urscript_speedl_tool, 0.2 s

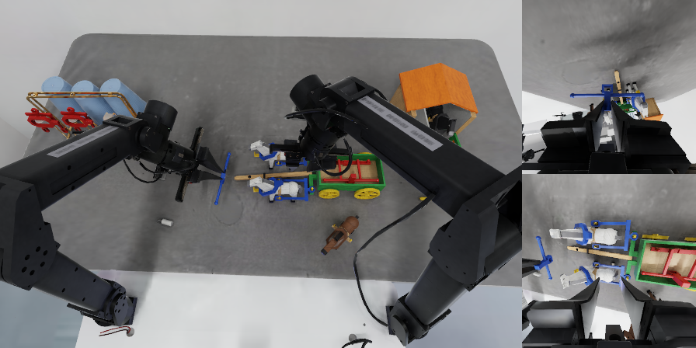R 80 600 298, -19 98 0, 98 19 2, 35. L -111 628 297, 69 72 -3, 22 -16 96, 11. Camera 717, -2 90 43, 100 2 0

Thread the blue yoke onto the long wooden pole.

speedl(in_tool([0.012, 0.001, -0.001, -0.09, -0.01, 0.73]), a=5) # right
rq_move(173) # right
speedl(in_tool([0.007, 0.059, -0.020, -0.10, -0.40, -0.58]), a=5) # left
rq_move(255) # left
